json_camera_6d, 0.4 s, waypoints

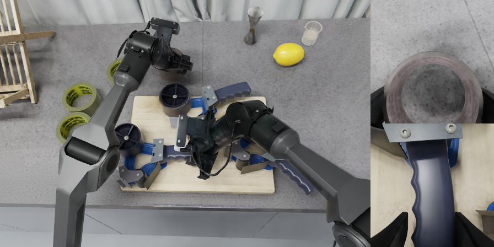R 15 73 714, -45 39 80, 11 -87 49, 41. L -45 -177 844, 19 -6 98, 94 29 -17, 82. Camera 722, -7 -47 -88
{"right": {"position": [0.015, 0.073, 0.714], "rotation": [-0.888, -0.307, -0.343, 0.111, -0.866, 0.487], "gripper": 0.041}, "left": {"position": [-0.045, -0.177, 0.844], "rotation": [0.278, -0.954, -0.111, 0.941, 0.294, -0.168], "gripper": 0.082}}

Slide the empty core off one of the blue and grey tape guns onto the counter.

{"right": {"position": [0.015, 0.073, 0.714], "rotation": [-0.887, -0.308, -0.343, 0.112, -0.866, 0.487], "gripper": 0.025}, "left": {"position": [-0.041, -0.171, 0.867], "rotation": [0.285, -0.955, -0.079, 0.940, 0.295, -0.169], "gripper": 0.071}}
